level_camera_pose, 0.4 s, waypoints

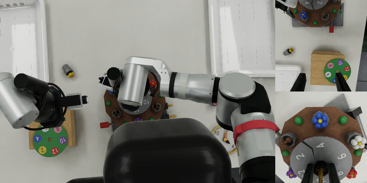R -9 1062 183, -1 100 0, 35 1 94, 25. L -235 947 125, 21 98 3, 16 -1 -99, 49. Camera 1181, 0 98 19, 100 0 0
R498765296499600500535501594025 L441737281521598503516499401049

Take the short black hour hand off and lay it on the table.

R498754296500600499536501593000 L441737281521598503516500401050
